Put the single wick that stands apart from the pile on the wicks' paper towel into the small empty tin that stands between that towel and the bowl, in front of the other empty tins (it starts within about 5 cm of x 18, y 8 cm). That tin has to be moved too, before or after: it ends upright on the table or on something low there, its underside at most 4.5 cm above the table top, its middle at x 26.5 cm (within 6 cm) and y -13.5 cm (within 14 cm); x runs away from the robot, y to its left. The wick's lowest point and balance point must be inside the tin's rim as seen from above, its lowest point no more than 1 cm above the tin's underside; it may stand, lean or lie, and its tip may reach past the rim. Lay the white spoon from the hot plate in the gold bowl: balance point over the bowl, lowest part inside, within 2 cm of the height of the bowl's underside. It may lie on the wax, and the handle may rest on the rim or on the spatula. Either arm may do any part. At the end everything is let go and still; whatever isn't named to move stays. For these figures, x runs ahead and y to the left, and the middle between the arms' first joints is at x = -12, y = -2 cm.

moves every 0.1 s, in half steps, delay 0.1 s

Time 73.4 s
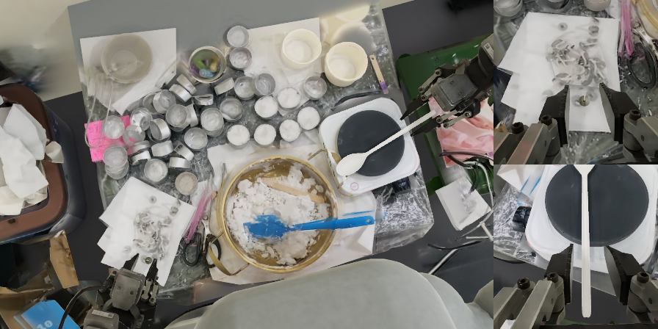C581 R566803315446577467448500585031e636711265 L455815264519576563596499472026e446710137

R500512500 L500514500
R500506500500500502476e501488508 L500508500498500500474
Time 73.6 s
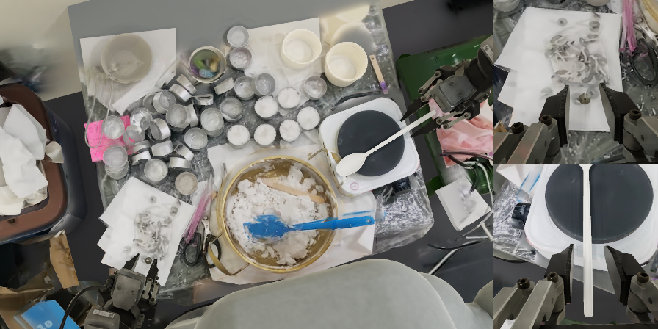C581 R566805315446577467448500585031e635711266 L455816264519576563596499472026e446711138

R500502500500500500476e503486508 L500502500498500500474
R506500503500502498485 L500500500500500500485
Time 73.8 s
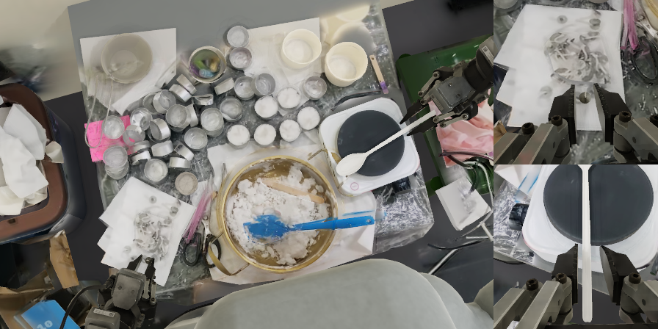C581 R566805314445577467448500585015e635710266 L455817264519576562596499472008e446712138

hold
hold
